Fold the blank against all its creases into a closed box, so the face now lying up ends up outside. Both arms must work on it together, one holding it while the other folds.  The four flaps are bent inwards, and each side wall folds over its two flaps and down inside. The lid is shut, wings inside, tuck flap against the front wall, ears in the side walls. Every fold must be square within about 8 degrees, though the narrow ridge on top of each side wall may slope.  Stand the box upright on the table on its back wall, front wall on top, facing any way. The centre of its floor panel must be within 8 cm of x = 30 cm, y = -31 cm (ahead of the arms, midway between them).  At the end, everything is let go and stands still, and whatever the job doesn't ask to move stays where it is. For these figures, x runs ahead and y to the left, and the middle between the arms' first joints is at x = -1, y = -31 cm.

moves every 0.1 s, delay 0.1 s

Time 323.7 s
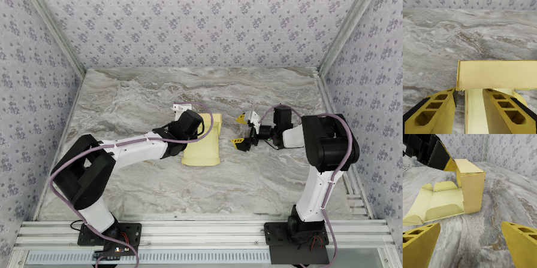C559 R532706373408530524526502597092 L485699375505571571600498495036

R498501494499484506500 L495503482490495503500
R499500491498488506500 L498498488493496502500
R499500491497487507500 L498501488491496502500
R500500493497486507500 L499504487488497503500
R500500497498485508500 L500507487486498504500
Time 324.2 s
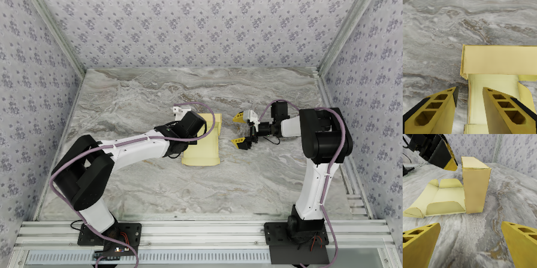C559 R531708375405529511512500599092 L484699371500577564600500499036

R501499494497485508500 L499513486484499505500
R501498487495489508500 L496518486486499505500
R501495483494493508500 L494522487488498506500
R501491483493497508500 L493521488490498505500
R501489489494498508500 L495518491493498505500
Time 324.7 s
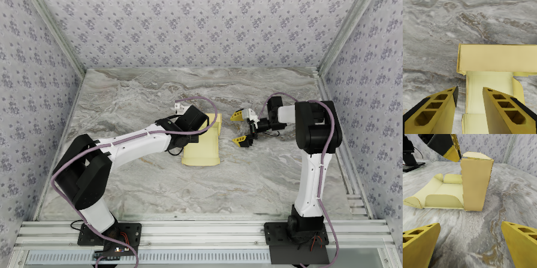C559 R531711377404529499499498600092 L485697369501582557600500498036

R501489492495499508500 L496516493494498504500
R501489493495499508500 L497515494495498504500
R500490496496500507500 L496513495495498503500
R500493497496500505500 L498507497497499502500
R499496498497500503500 L499502499
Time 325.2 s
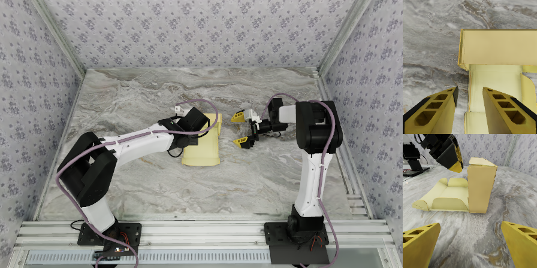C559 R532709375403524497497500600092 L483702367497585552600504500036

R500498499497500502500
hold
hold
hold
hold
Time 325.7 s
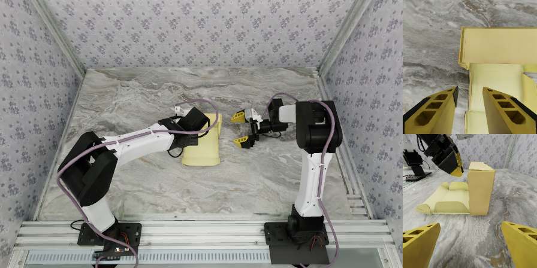C559 R531708374402521497497503600092 L483702367496586552600504500036

hold
L501491498500508500510
L501481496501515499510
L502472494501522498506
L501462493502526497500
L499459493503527497500
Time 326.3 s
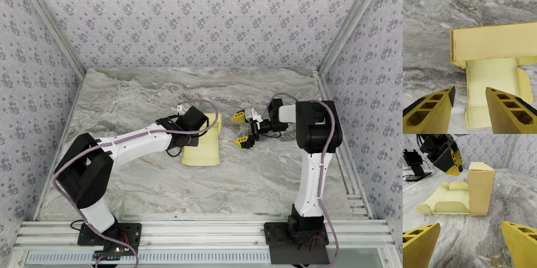C559 R531708374402521497497503600092 L485699366504586550599503487046

L498464491502528498500
L500475494501529499515
L503484499500530500515
L506488505500530500508
L510485509501531500500
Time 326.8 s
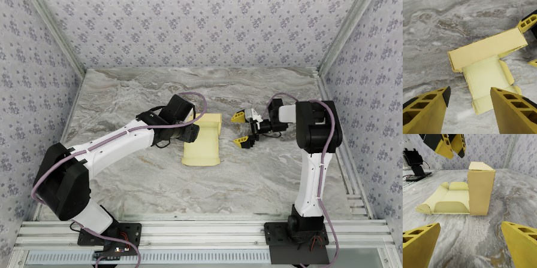C559 R531708374402521497497503600092 L485689366521586547591500459060

L514483513502532499500
L515487514502532499500
L514492512501532499500
L513493510500532499500
L512494508500532499505
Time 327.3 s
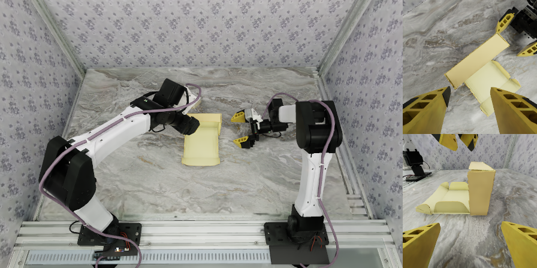C559 R531708374402521497497503600092 L488685373535585539573501432060

L511496505500532499505
L510500502500532499500
L510502500500532499500
L509502500500531498500
L508502499500531498500
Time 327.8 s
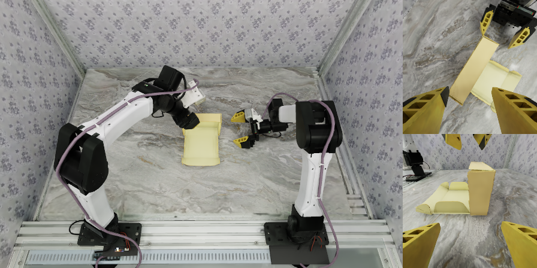C559 R531708374402521497497503600092 L492685377545586524546501411065

L507501499499530498500
L507501498499529498500
L505501495499524498500
L504502494498523498500
L504502494497524497500
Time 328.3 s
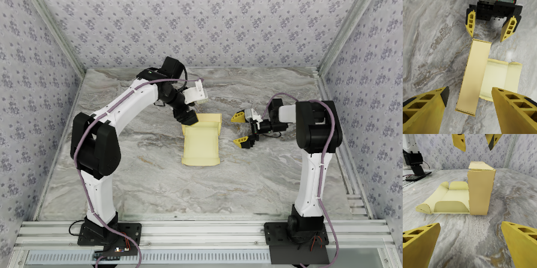C559 R532708374402522497497503600092 L494686380549586512520502402065

L503501496497521497500
L501502493497515497500
L499501488496509498500
L500499489497506497500
L500498493497504497500
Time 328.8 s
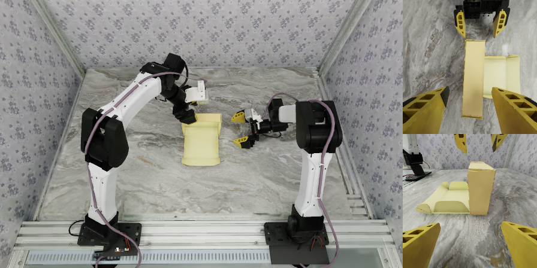C559 R532708374402522497497503600092 L495687381550587502501502400065

L501497494498503496500
L500498495498502497500
L500499498
L499500498
hold
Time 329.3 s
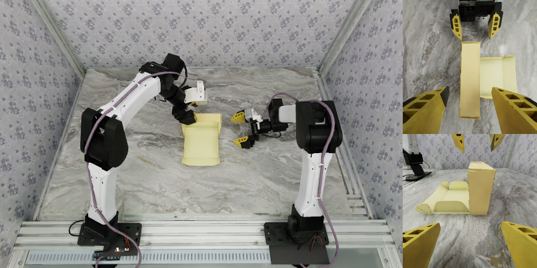C559 R532708374402522497497503600092 L496686380552585499498501400065

hold
hold
L503510500500500501495
L506517501500500501495
L507519501500500501494
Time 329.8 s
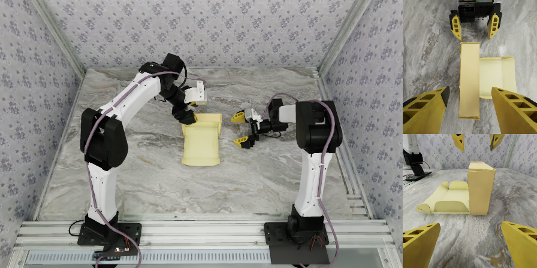C559 R532708374402522497497503600092 L496686379553585498497500400062

L507522502500500500494
L506523505501499500495
L506523505
L506518505
L507515506
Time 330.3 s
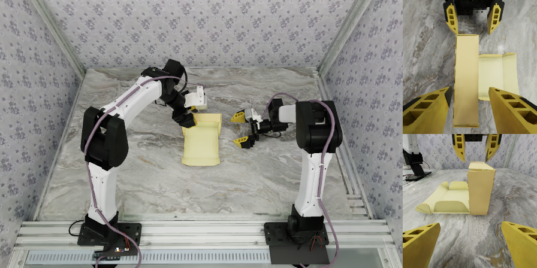C559 R532708374402522497497503600092 L495692378552585497497498400055

L507514506
L506516505
L506518504
L506519503
L506515504501499500495
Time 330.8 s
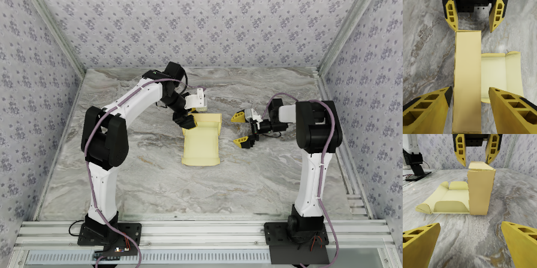C559 R532708374402522497497503600092 L495695379552585497497498400055

L506512504501499500495
L506509504502499500494
L506508503501499500494
L505508503501499500494
L505507502501500500494
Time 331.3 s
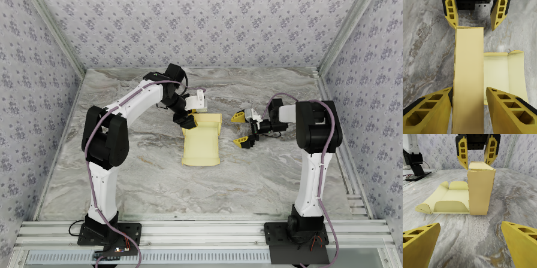C559 R532708374402522497497503600092 L496696379553585498498499400046

L504506501
L502503501
hold
hold
hold
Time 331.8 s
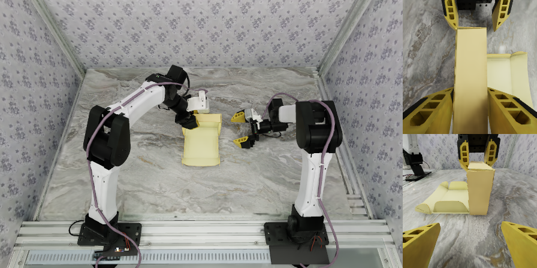C559 R532708374402522497497503600092 L497698380553585498498499400042

L499500501500500501495
L499500501500500501495
L499500501500500501494
L499499501500500501494
L499499501500500501495
L499498501500500500495
